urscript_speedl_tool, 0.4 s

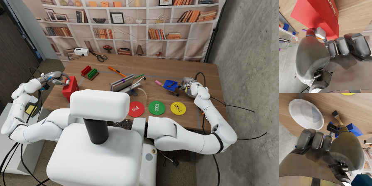R 324 984 812, -15 98 9, -47 1 -88, 18, tips -61 -152 229, -58 -179 229, -31 -148 132, -10 -150 128, 9 -157 121. L -554 944 827, 42 90 5, -9 -2 100, 32, tips -59 150 218, -60 195 219, -28 156 122, -8 158 118, 12 163 109. Camera 1106, 0 79 61, 100 0 0

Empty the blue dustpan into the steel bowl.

speedl(in_tool([0.097, -0.037, -0.057, 0.03, 0.08, -0.07]), a=5) # right
rq_move(255) # right
set_thumb([0.000, 0.000, 0.000]) # right
set_index([0.000, 0.000, 0.000]) # right
set_middle([0.000, 0.000, 0.000]) # right
set_ring([0.000, 0.000, 0.000]) # right
set_little([0.000, 0.000, 0.000]) # right
speedl(in_tool([-0.001, 0.000, -0.001, 0.00, 0.00, 0.00]), a=5) # left
rq_move(255) # left
set_thumb([0.000, 0.000, 0.000]) # left
set_index([0.000, 0.000, 0.000]) # left
set_middle([0.000, 0.000, 0.000]) # left
set_ring([0.000, 0.000, 0.000]) # left
set_little([0.000, 0.000, 0.000]) # left
